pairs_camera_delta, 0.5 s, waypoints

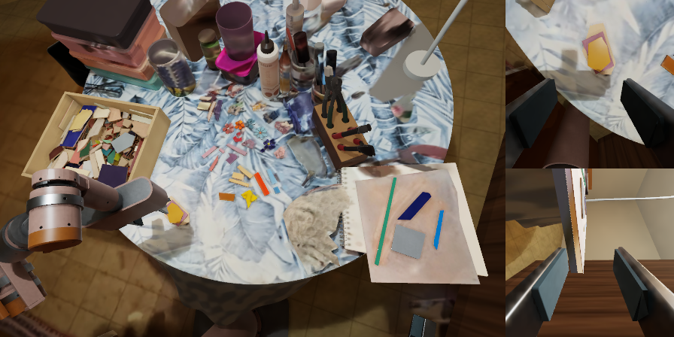R 364 333 564, 36 -89 26, -11 -32 -94, 39. L -240 110 627, 8 32 94, 90 -42 7, 58. Camera 734, -11 -32 -94

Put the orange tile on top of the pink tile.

done
